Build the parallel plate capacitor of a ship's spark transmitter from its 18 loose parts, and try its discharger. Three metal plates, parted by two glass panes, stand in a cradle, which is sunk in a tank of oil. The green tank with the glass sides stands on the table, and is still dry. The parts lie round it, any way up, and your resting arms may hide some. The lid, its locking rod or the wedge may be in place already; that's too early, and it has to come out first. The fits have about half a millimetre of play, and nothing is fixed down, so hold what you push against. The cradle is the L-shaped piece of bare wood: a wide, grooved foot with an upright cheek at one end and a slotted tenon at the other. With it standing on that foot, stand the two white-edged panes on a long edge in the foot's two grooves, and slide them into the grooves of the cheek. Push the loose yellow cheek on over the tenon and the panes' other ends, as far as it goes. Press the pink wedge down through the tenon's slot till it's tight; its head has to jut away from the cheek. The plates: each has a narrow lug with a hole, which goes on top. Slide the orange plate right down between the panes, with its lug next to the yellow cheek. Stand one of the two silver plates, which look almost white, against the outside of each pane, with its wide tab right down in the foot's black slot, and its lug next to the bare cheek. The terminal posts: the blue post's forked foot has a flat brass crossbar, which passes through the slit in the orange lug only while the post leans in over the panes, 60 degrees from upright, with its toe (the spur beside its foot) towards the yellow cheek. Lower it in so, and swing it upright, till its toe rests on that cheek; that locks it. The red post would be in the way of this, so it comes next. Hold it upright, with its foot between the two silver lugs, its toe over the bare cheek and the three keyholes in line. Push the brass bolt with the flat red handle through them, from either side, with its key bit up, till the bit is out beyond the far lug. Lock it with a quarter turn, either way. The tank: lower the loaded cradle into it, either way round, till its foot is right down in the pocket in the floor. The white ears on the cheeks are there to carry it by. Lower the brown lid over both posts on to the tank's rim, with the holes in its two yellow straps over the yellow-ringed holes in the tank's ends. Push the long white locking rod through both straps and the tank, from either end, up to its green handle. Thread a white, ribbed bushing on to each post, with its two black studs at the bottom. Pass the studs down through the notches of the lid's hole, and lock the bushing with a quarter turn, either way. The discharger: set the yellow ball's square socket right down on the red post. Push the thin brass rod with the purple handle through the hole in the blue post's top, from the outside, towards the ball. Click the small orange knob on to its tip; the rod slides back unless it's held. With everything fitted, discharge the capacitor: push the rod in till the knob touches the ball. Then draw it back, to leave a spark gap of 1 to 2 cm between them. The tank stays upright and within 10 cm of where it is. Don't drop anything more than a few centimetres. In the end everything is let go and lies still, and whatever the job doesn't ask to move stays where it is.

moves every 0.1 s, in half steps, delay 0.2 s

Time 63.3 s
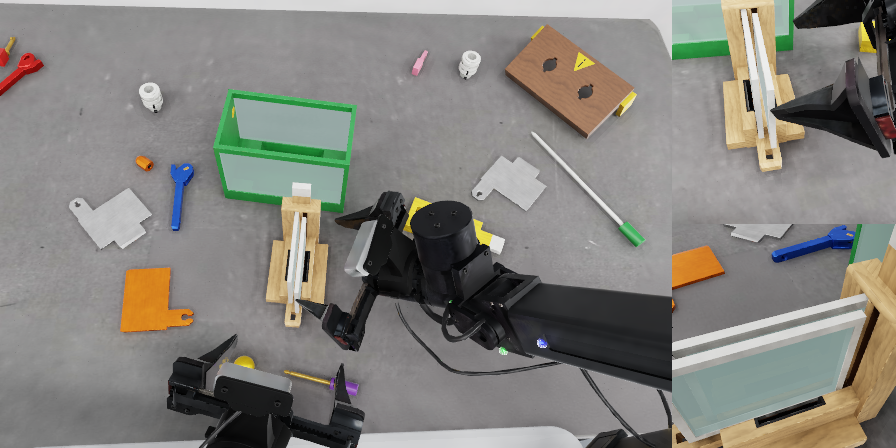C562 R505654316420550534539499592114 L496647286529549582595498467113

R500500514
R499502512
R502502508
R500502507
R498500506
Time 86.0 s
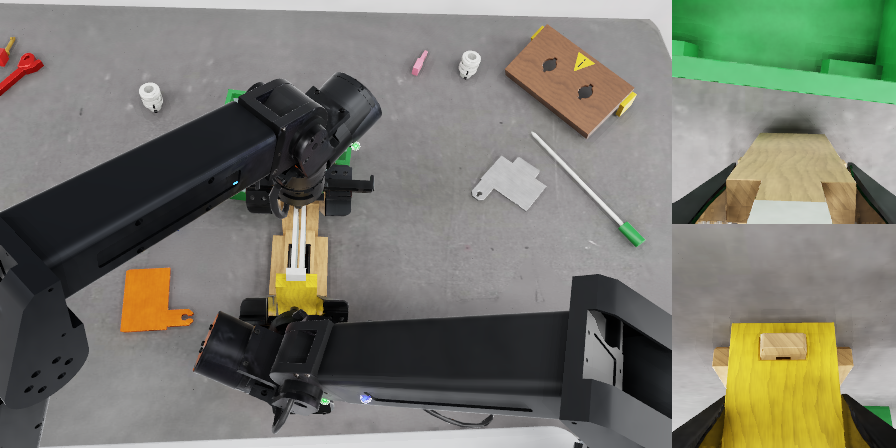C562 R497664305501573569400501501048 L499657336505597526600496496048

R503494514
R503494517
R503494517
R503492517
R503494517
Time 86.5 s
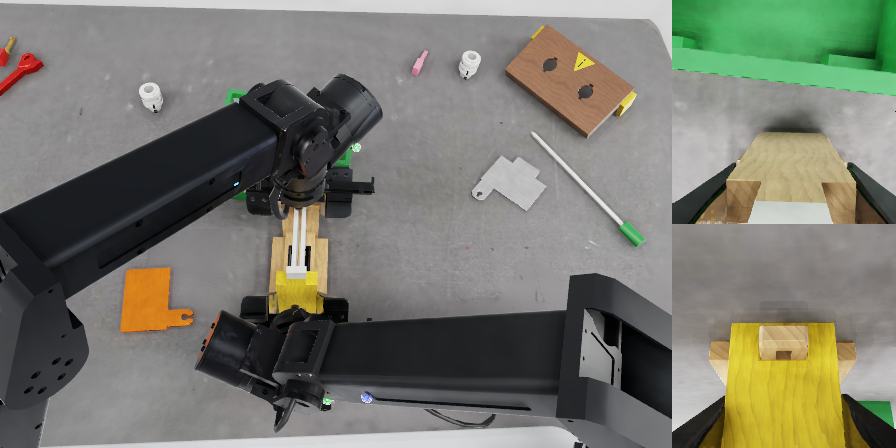C562 R497664306501572569400501500048 L499657336505597526600496496048

R503494514
R503494514505504503490
R503494514505504503490
R503494514506504502490
R503494514
R503492514
R503496507502502501490
R500500500500500500490 L500500500
R500500500500500500514 L500500500500500500516
R502500501500500500514 L500500500500500500516
R502500501500500500511 L499500502500500500513
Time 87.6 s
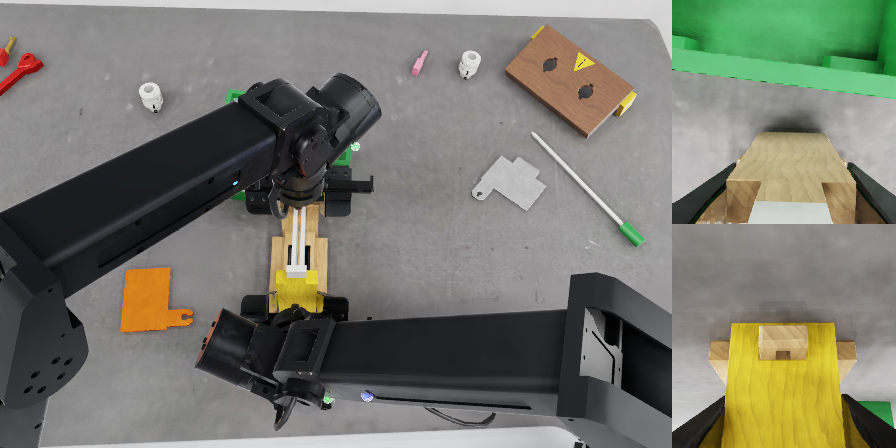C562 R497664306501572569400501500049 L499657336505597525600496497049

L495494518509498504500
L495494521511498502500
L496494517508498503500
L498496511
R499494494 L497490505
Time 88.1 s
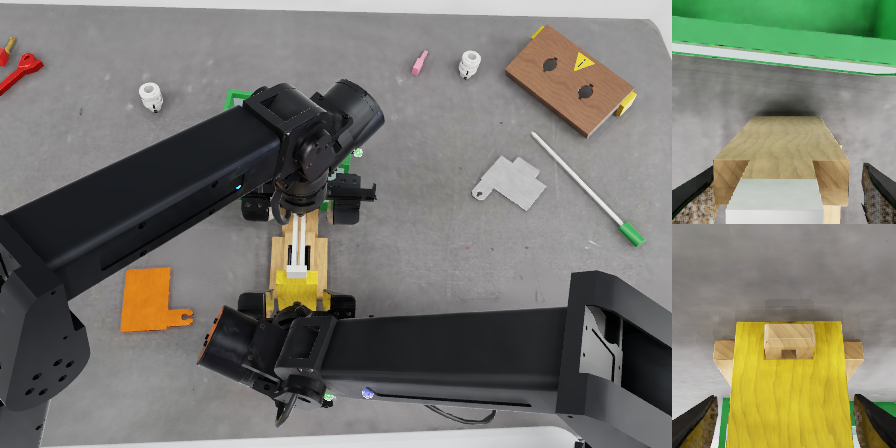C562 R498664307502572569400502501060 L499657334505597523600496495062

R498490492 L497486501
R499476477 L498462496
R500460468 L499442494
R504432462 L496416492
R513414463 L491404489499498502500
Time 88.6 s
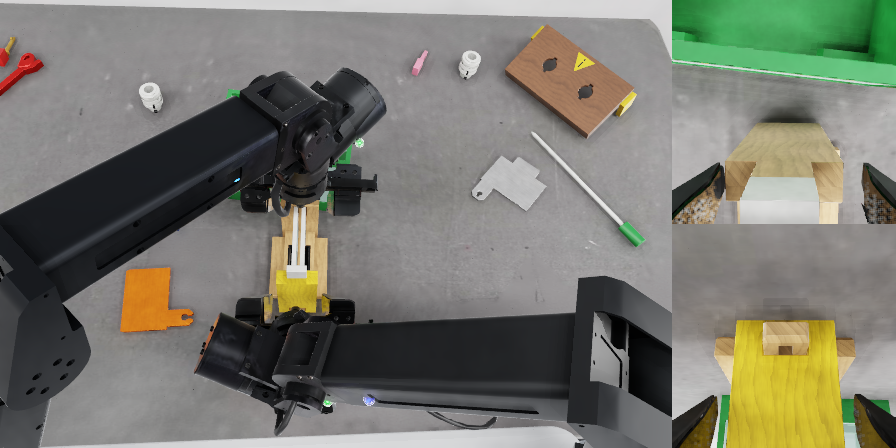C562 R497660303500572569400501499060 L500650335505597525600496495062

R521392469 L466414493500492500500
R530380474 L442430496501486498500
R535370480 L406456510506476495500
R536368483 L384470520511468491500
R536382490500508500495 L369484529515464489500
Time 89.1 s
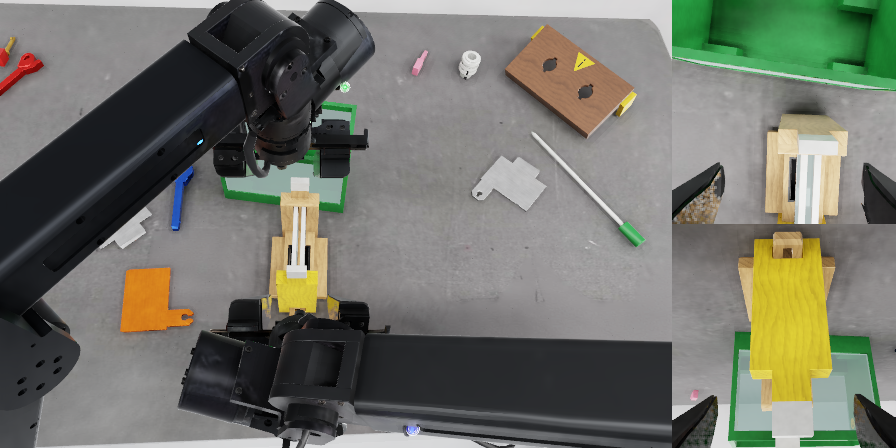C562 R500634296499572569400499499060 L490632335505596528600494503062

R534396499499514504495 L365490531516462487500
R525428517499528519484 L368494530517464485500
R513452531500538529486 L376498529517466485500
R502484550499550543485 L402510523516472487500
R494502562500558553491 L424522518514480490500
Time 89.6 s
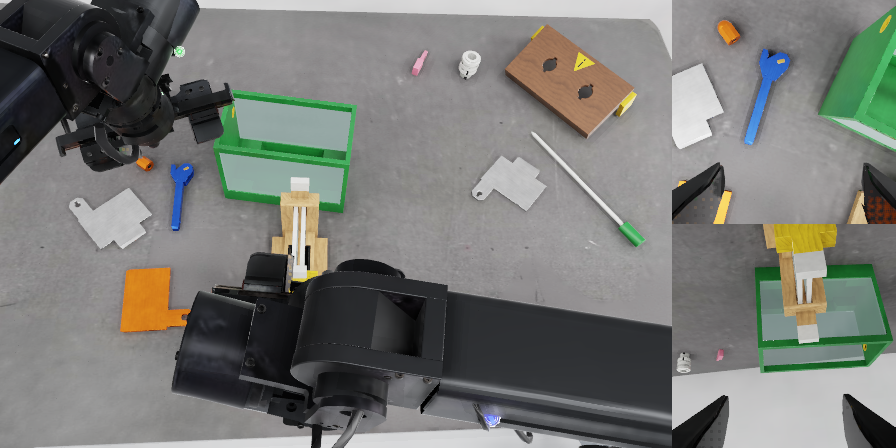C562 R504612298502572569403485518041 L453631343502591541592483535062

R489508570501564559495 L460526512508490491500
R487506571503564560500 L484524509506496495500
R492504575504564561500 L501512506505500496500
R496504577505564564500 L504500505
R500502582508564563500 L503494502
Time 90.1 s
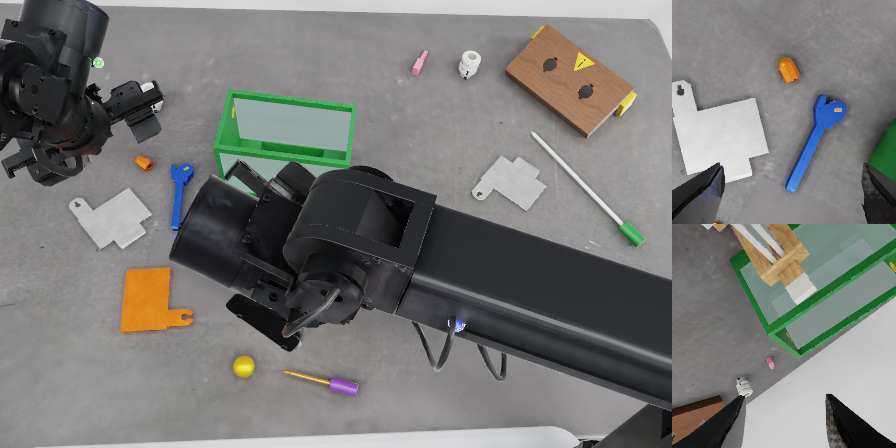C562 R502614314505573569432452555035 L444637344501590544588479541062

R501500583509564564500 L504496501
R507500585512564564500 L504496501
R511498587514562565500 L503496502
R518496590514562565500 L503496499
R520494591515562566500
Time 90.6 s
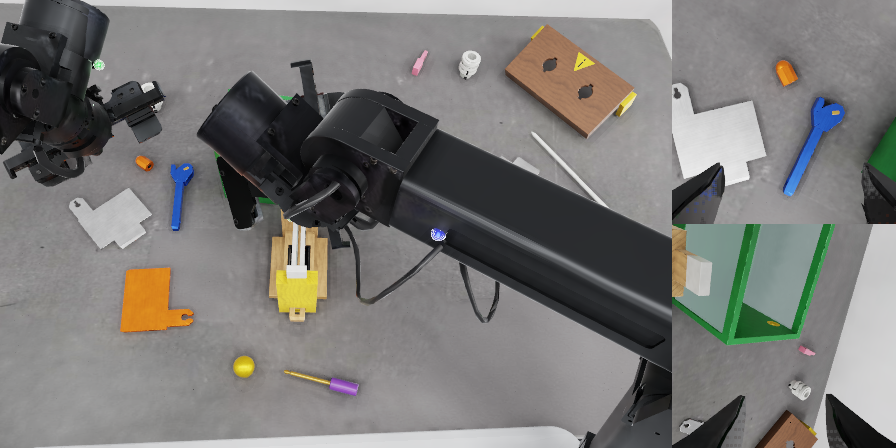C562 R503615334507570571493430571035 L445636345501589545588478541062

R527494591518562566500
R532494592518562566500
R539490592521560565500
R545488594522560566500
R552486594525560566500
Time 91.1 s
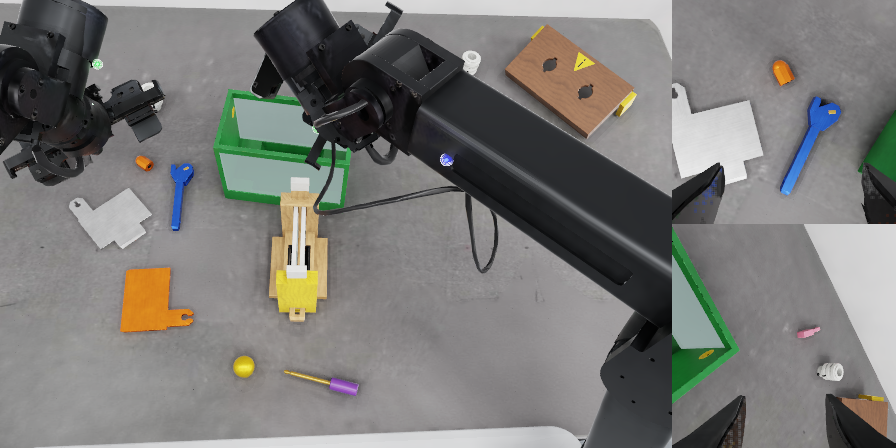C562 R511615356510566575558435549035 L445636345502589546588477541062

R556486592528558565500
R563486589530556566500
R568484588532556566500
R569494584531552560500
R564504576529546556500
